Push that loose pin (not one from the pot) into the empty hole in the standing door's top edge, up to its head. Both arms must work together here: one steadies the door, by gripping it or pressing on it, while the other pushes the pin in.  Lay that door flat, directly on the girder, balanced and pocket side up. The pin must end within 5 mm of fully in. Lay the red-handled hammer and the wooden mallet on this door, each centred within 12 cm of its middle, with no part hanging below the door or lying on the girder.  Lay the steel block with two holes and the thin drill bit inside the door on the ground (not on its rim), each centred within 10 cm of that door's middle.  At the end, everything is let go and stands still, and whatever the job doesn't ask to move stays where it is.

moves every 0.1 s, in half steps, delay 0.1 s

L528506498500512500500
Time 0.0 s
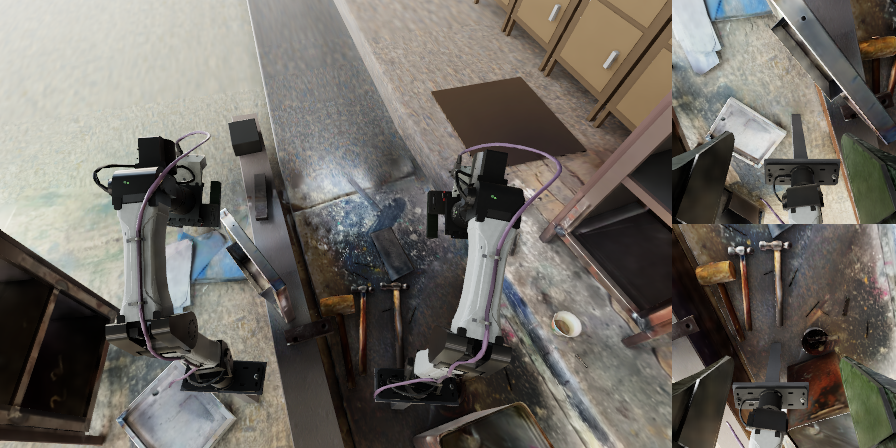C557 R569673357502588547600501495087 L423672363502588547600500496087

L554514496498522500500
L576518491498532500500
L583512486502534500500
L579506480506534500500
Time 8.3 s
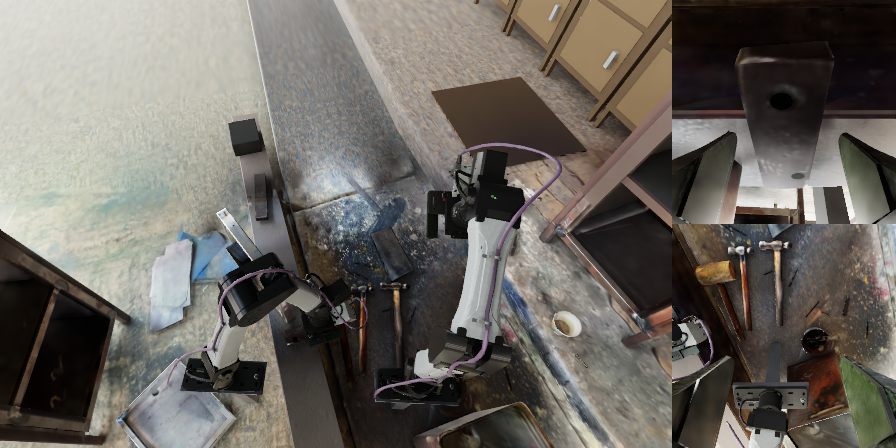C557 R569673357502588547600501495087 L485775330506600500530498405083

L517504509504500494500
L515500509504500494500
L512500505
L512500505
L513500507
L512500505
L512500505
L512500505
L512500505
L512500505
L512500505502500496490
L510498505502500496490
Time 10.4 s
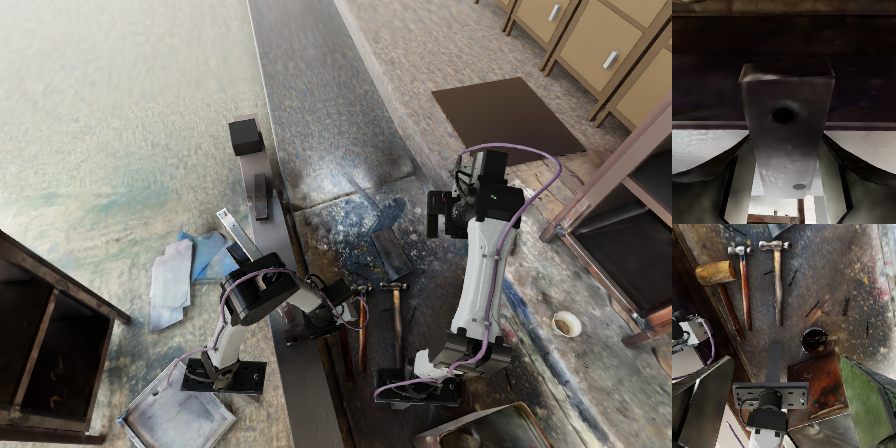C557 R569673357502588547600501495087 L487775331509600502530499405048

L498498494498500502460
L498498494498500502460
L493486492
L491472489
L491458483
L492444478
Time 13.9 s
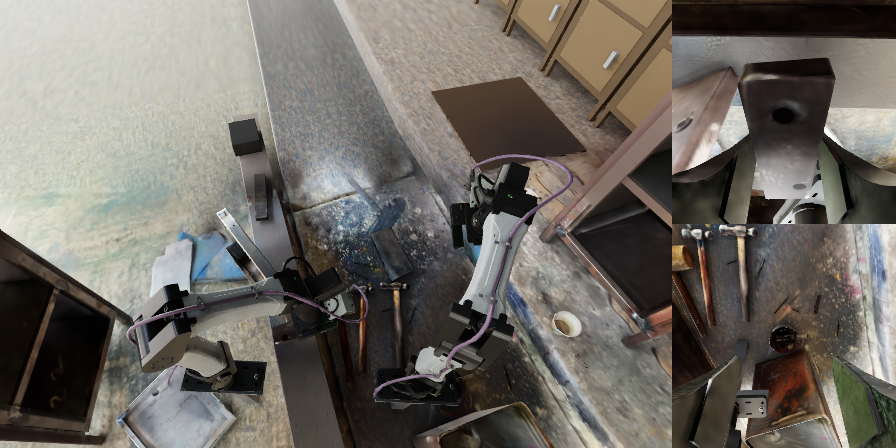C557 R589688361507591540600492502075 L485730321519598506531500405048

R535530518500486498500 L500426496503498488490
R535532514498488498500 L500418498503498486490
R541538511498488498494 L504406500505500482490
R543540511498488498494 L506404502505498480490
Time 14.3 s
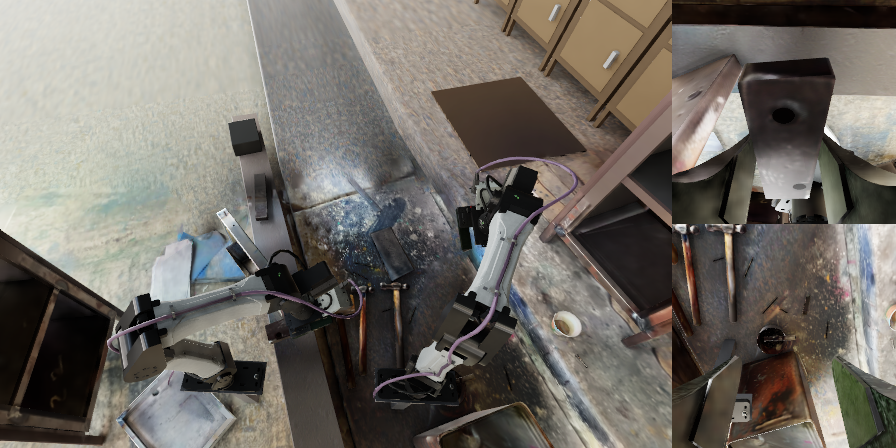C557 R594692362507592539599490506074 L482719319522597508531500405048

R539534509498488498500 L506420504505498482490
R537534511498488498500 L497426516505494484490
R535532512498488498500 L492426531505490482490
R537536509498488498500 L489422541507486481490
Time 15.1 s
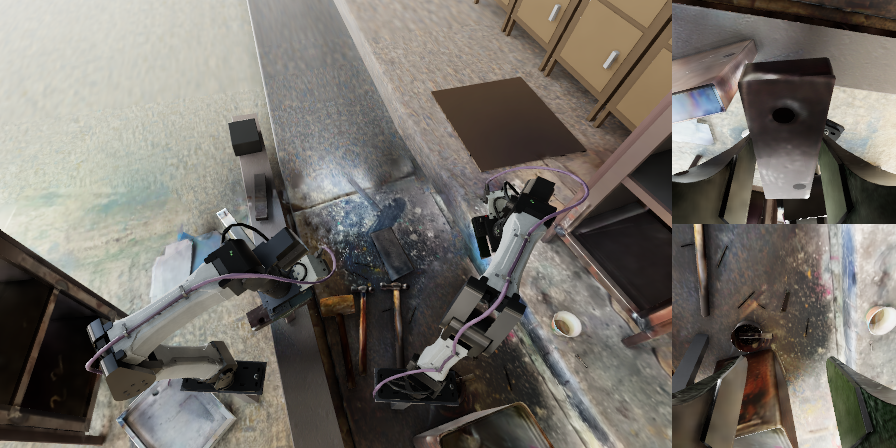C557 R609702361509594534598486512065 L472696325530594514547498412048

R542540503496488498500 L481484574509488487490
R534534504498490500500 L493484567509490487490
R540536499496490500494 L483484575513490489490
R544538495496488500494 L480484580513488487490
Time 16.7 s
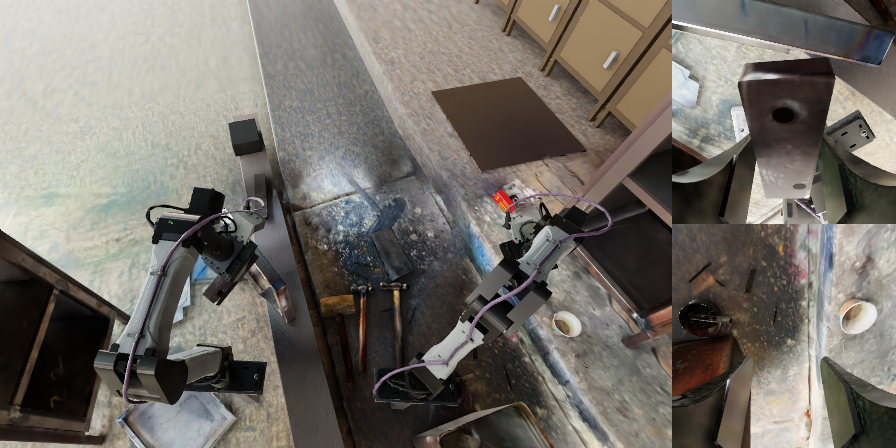C557 R632719354509596525596484525054 L442695344524594525578496438048

R538524493498490498500 L448492558514490495490
R545526491498490498500 L438496553514490499490
R549524488498490496500 L435498547514490497490
R543520491498492496500 L445500544514492497490
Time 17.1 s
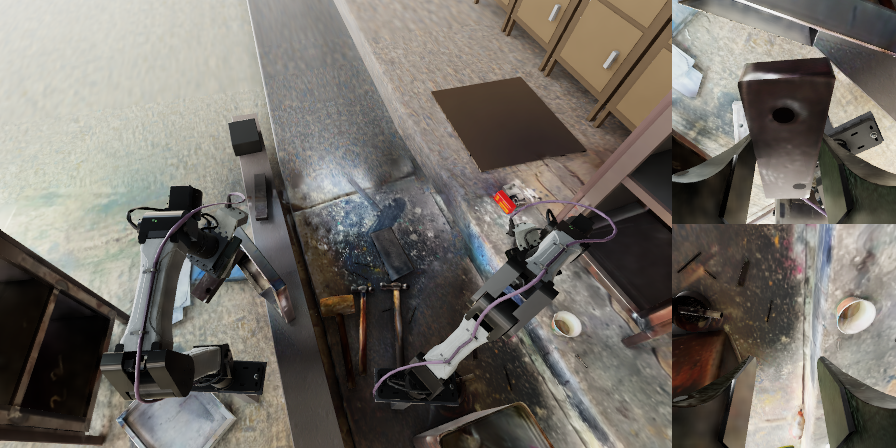C557 R637723352509597523595485528050 L433695345522593529584496447048

R545524487496492496495 L435506539512488499490
R547524485496490496495 L430514535512488499490
R545520487496492496500 L434516535512488499490
R551526478496492496500 L430526531510486501490
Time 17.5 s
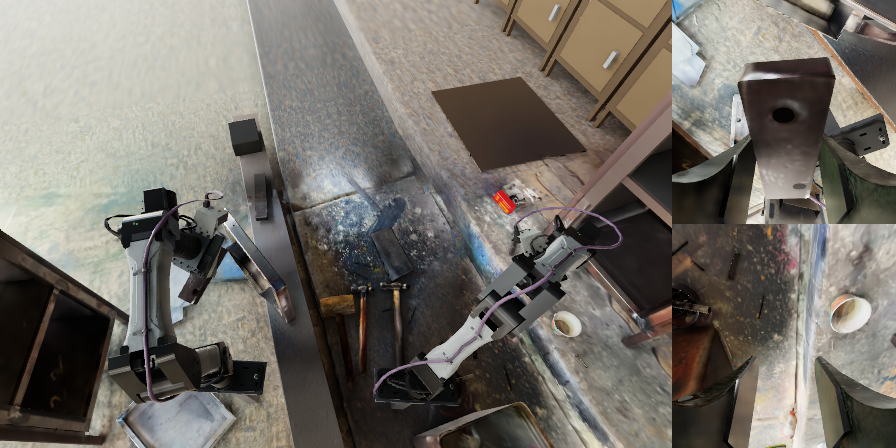C557 R643727349509597522594485531046 L423695345519593532590497457048

R554530474494490496500 L434538529508488499490
R562534470492490497495 L424554525506484500490
R564536465492490497495 L415562524508480503490
R546526477494490496500 L434550535510490503490
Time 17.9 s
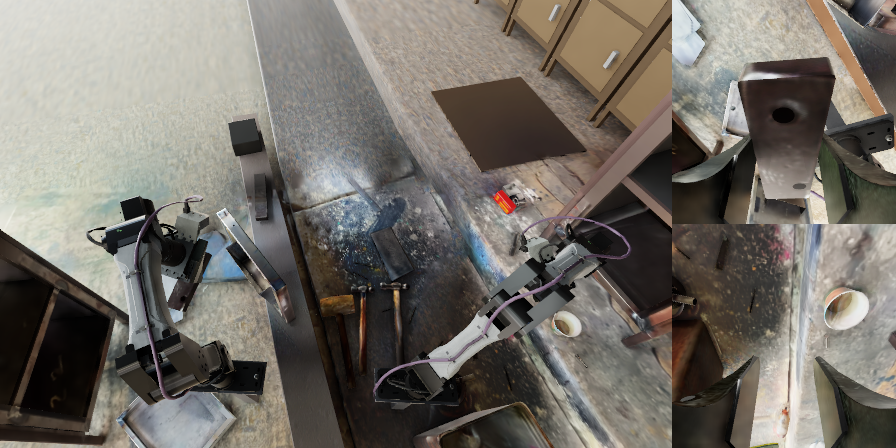C557 R650732345508598520593485534043 L414699342515594532595495468048

R540524475494490496500 L436554533510490505490
R542522475492490497500 L434560531511488507490
R540522477494492496500 L436560527510488505490
R544528469492492499495 L433568519509486507490
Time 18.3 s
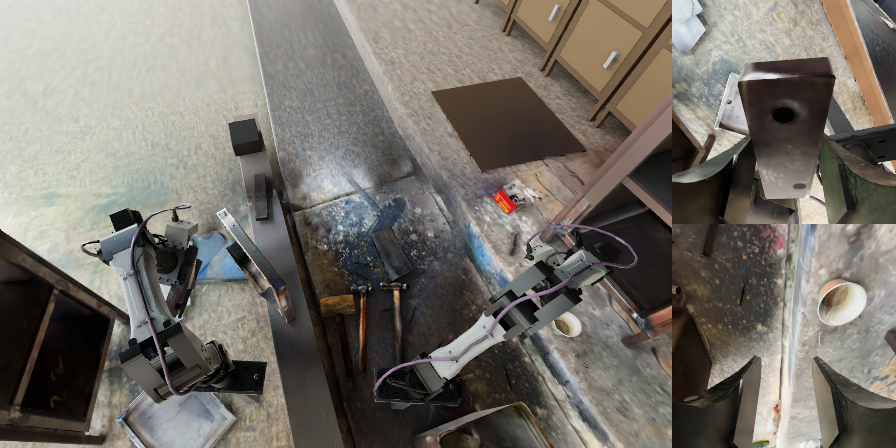C557 R655736341509598518592485537042 L407706340512594532597495477048

R544532465492492499495 L431572517507484508490
R538526471492492499500 L437564520507488510490
R538528467492492499500 L435568513505486510490
R540528467492492499500 L430574509505484512490
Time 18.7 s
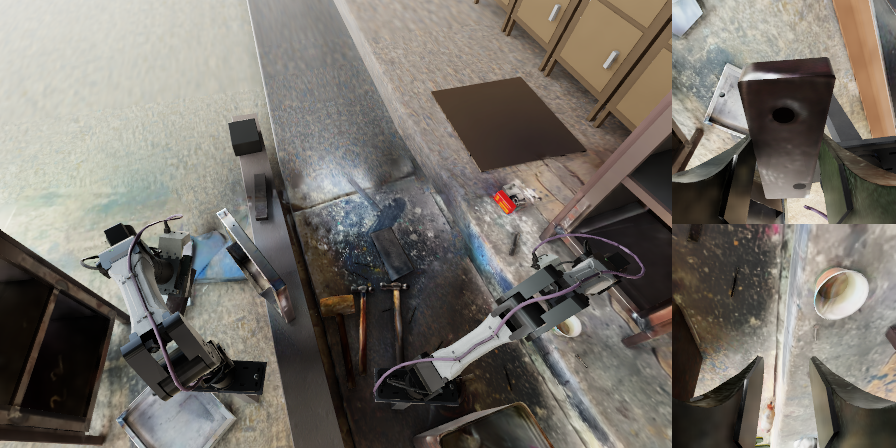C557 R660740337509598516591486540037 L403715338510595531599494486048

R540524471492492499500 L434570507505484510490
R540528467492492501495 L434578499503482510490
R536528463492492501495 L432580497503482510490
R532528464492492501500 L431578495503482512490
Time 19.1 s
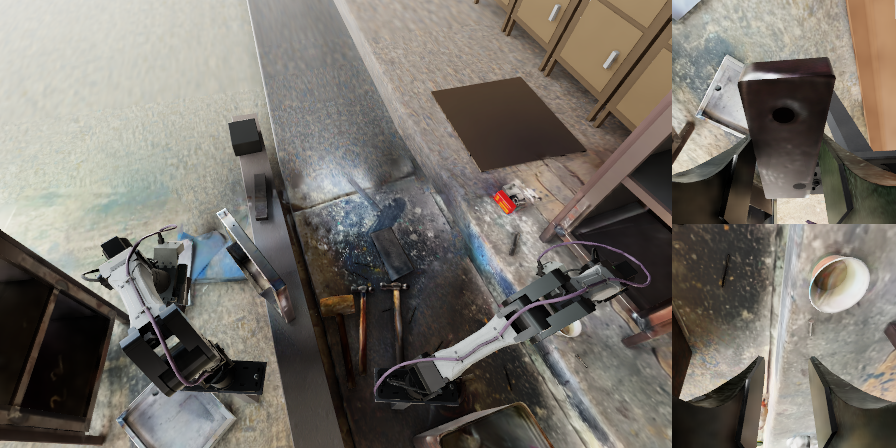C557 R666743333509599514589486542034 L398724334507595530600494496048

R529530462492494501500 L431582489499480510490
R532530464492492501500 L431584485499480512490
R534530466490492501500 L428590479499478512490
R534530466492492501495 L432594473497476510490
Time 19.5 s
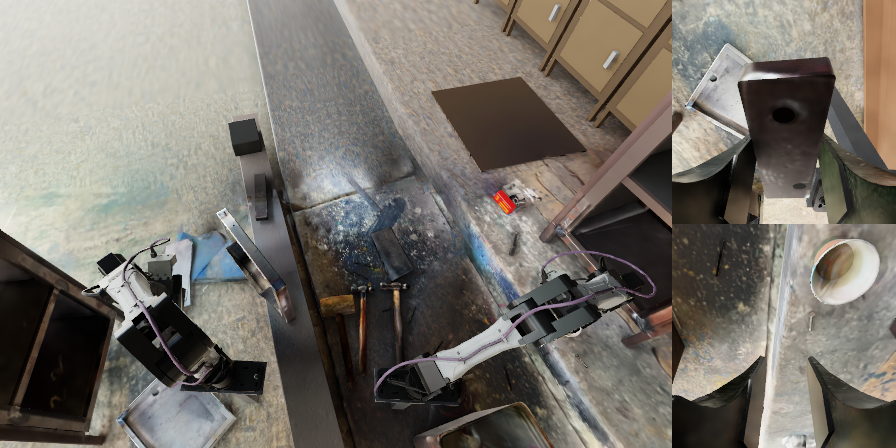C557 R670746327509599512589487545033 L392735330504596528600494508048

R532530466492494501495 L434594469497476510490
R528532466492494503500 L436590468497478510490
R530534466492494503500 L439590464497478510490
R532538464492492503500 L443592460497476510490
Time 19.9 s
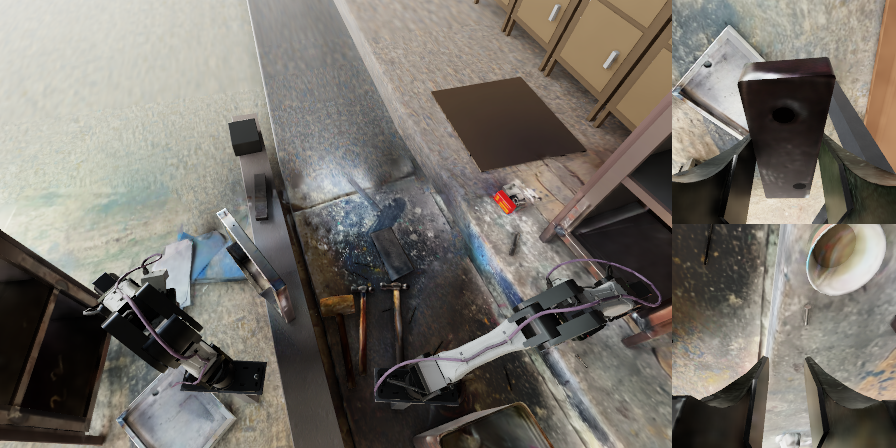C557 R675750323510599510587487547029 L386747324501597525598494521048

R524534468492494503500 L452578467497482510490
R522534470492494503500 L455580463495482510490
R522536474492494503500 L457582461495480510490
R519530481494496502500 L465570464495484508490
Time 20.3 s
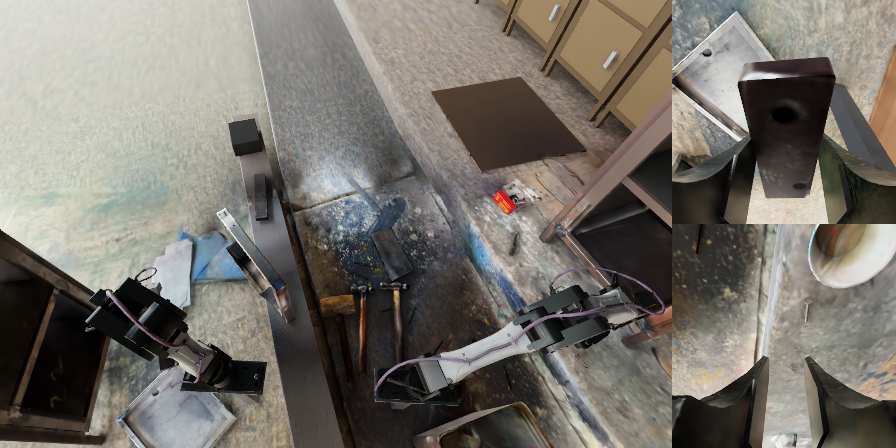C557 R678754320509599509587488549029 L381757319498597523595495531048

R518534477494496502500 L469572458492482507490
R520538475494496502500 L471572456494482506490
R525542478494496502500 L474584450492478505490
R525548480494496502500 L480588443492478503490
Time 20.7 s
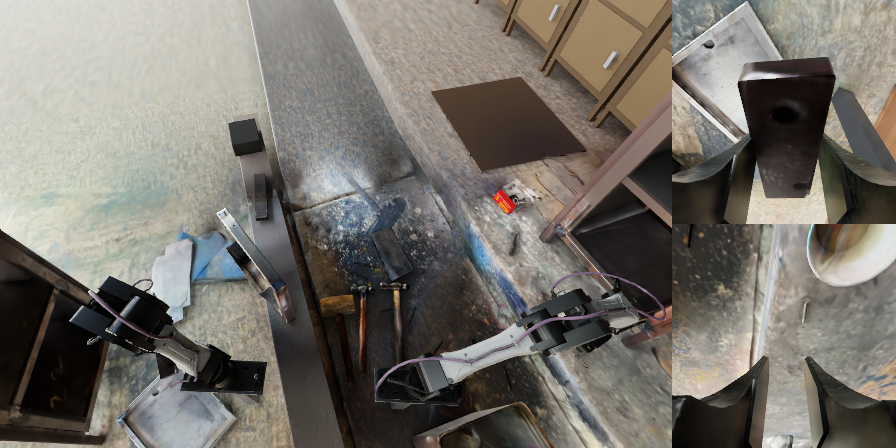C557 R681758318509599508586488550029 L377765315495598521592496540048

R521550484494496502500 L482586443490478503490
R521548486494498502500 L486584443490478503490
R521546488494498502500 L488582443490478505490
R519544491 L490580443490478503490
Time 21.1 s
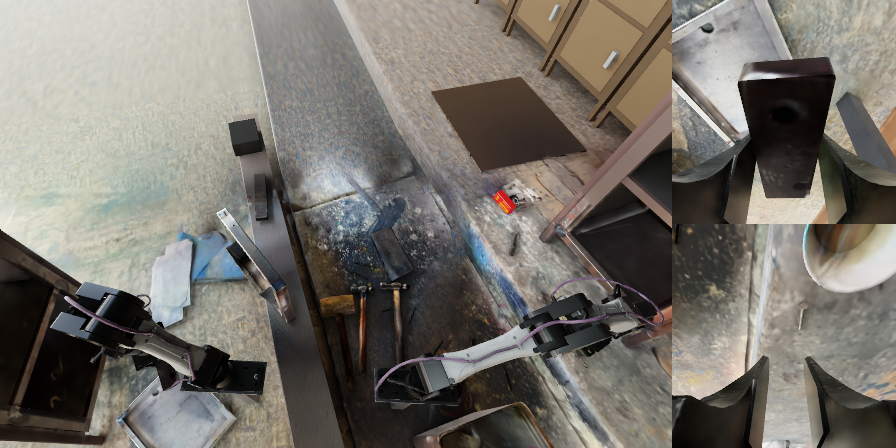C557 R685764317509599507585489551029 L375776308495598518587495549048

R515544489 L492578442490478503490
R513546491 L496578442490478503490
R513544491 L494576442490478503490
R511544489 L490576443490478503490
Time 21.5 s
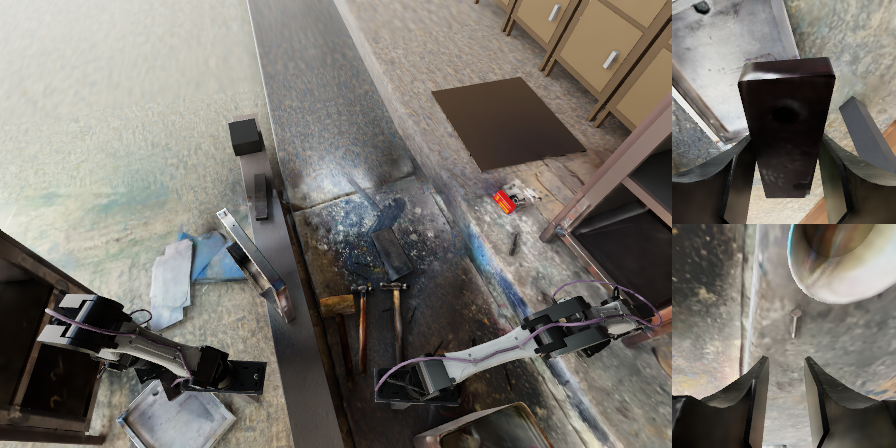C557 R688769317510599507585488551029 L375786302495599516581495558048

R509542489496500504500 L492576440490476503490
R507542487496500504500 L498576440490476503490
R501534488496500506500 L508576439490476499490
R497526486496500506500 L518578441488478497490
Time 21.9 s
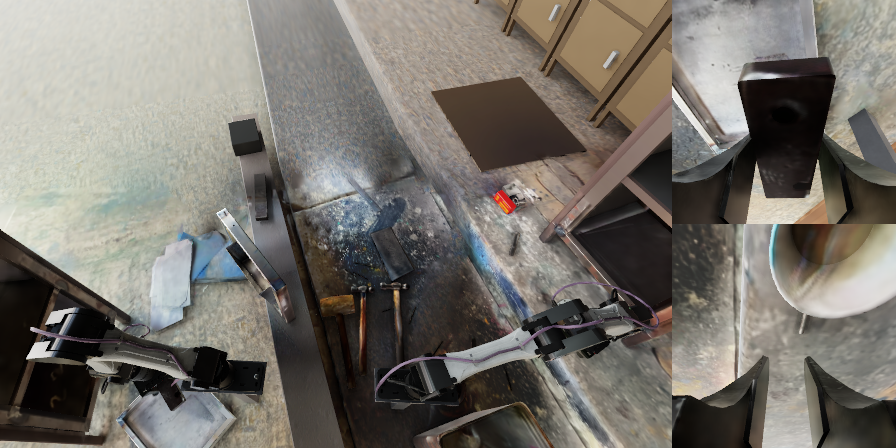C557 R691773318511599507585487551029 L371796295493599514574496567048

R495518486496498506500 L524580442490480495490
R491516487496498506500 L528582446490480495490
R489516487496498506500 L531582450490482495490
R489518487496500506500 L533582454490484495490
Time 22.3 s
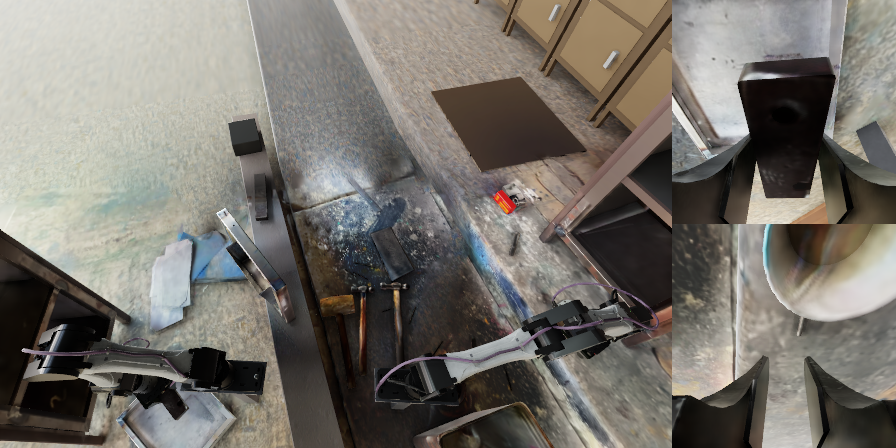C557 R691774318511599507585487551029 L370808288493599511567496574048

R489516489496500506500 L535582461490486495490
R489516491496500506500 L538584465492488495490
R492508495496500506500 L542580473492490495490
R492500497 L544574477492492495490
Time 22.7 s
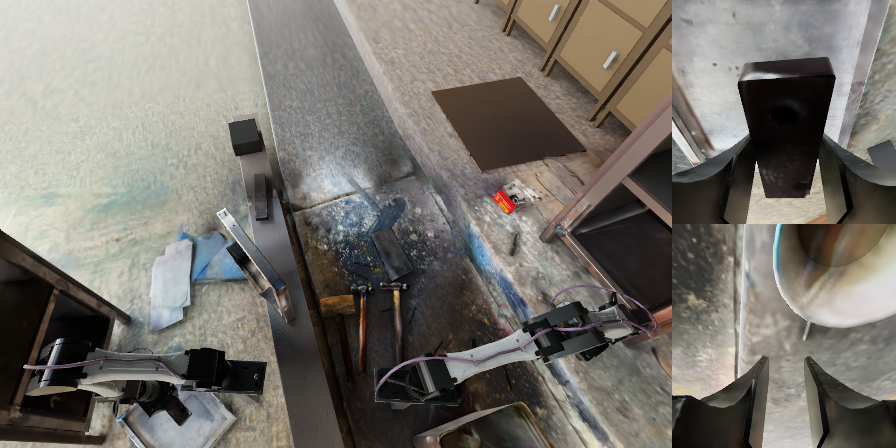C557 R691776316509599506585489551029 L369817285493599510564497577048

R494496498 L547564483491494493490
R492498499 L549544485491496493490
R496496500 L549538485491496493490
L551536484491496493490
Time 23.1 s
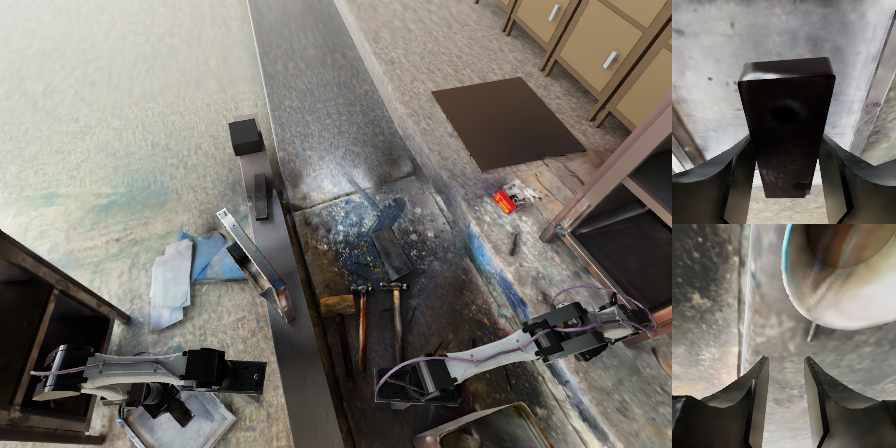C557 R690776316508600505585491551029 L368824285492599510563498578048

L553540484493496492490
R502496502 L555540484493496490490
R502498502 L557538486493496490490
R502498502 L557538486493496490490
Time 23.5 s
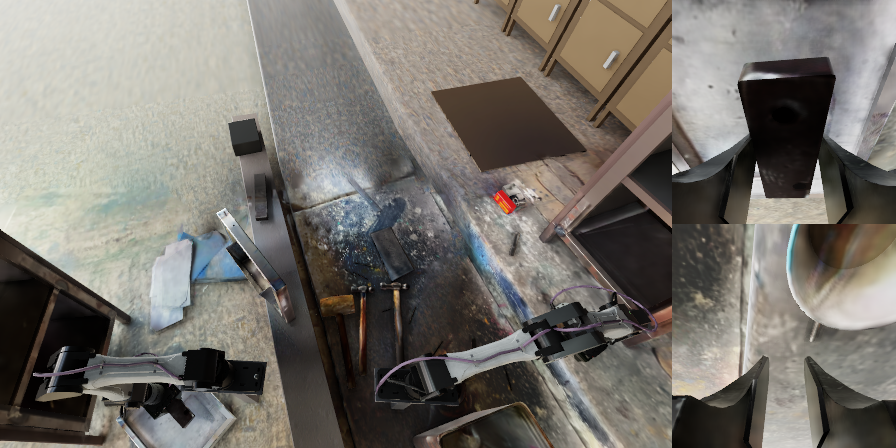C557 R690776316507600505585492551029 L367828284492599509563498578048

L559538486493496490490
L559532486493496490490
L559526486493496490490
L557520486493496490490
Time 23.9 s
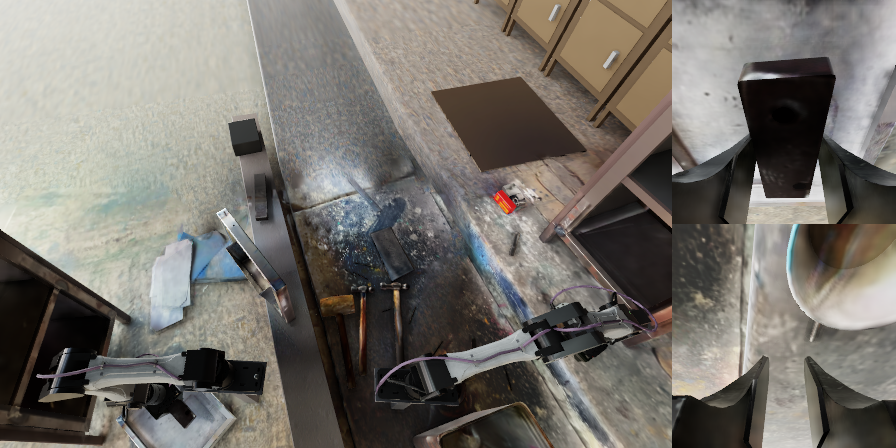C557 R690776316507600505585492551029 L367830284492599509563498578048

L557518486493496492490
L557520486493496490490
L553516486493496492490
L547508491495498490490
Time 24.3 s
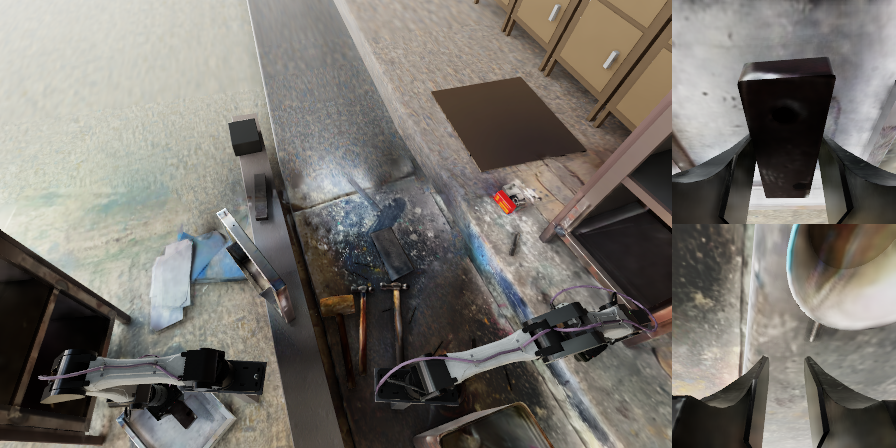C557 R690776316507600505585492551029 L369832284491599508562499578048

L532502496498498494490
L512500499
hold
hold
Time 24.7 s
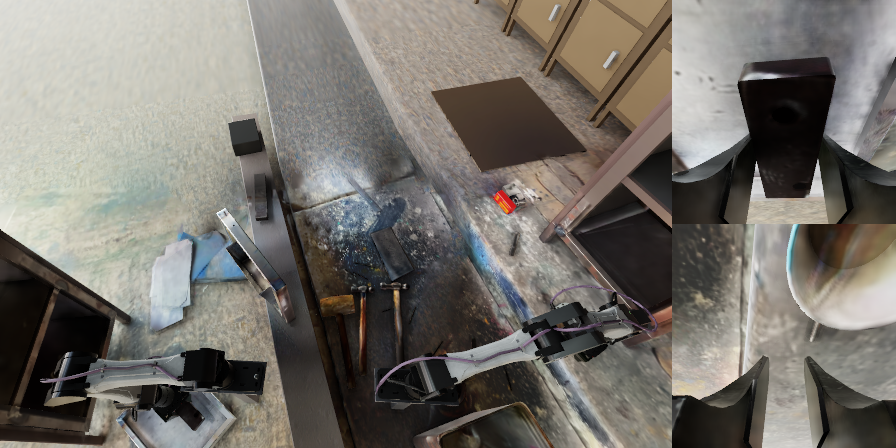C557 R690776316507600505585492551029 L374833283495600507561498579048

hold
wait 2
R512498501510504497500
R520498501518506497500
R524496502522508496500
